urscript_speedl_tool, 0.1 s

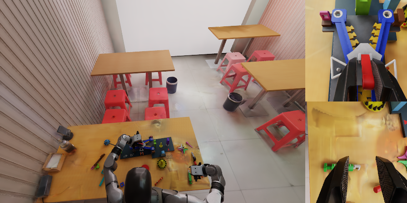R 220 953 236, -60 77 21, 2 -24 97, 31. L -117 982 437, 69 72 9, 13 0 -99, 16. Camera 1085, -2 74 67, 100 3 0

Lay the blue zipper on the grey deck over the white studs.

speedl(in_tool([0.000, 0.000, 0.000, 0.00, 0.00, 0.00]), a=5) # right
rq_move(157) # right
speedl(in_tool([-0.005, 0.003, 0.005, 0.00, 0.00, 0.00]), a=5) # left
rq_move(255) # left
